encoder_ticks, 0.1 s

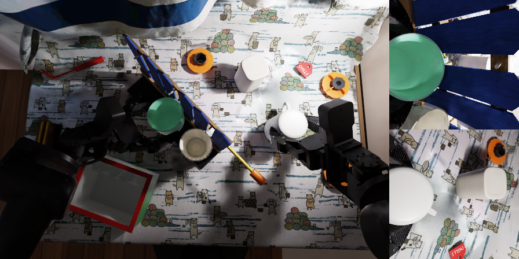R joints 38 -21 3 -133 -6 52 8, 266 -209 76, 53 21 -82, 38 -93 0, 78. L joints 28 26 -9 -111 -2 13 -41, 280 103 87, 39 -72 -58, -84 -53 9, 94. Camera 157 24 691, 15 2 -99, 2 -100 -1
2480,1806,2085,533,1975,2641,2143,78,2372,2348,1949,786,2022,2201,1581,94

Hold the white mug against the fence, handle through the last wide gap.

2493,1802,2066,463,1963,2692,2150,36,2407,2367,1981,752,2041,2202,1572,95
